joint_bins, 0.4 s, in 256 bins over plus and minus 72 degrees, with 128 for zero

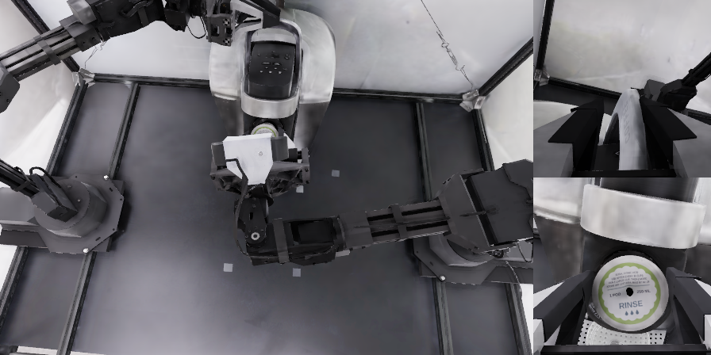R joints 13 23 -18 -73 97 89, 91 5 319, 96 6 -29, 11 -98 14, 49. L joints 47 4 1 90 -49 -103, 270 4 401, -4 -100 -5, -96 2 29, 24. Camera -160 -18 786, 36 3 -93, 7 -100 0

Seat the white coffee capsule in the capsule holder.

125 127 129 133 124 128 160 128 128 128 128 128 128 100
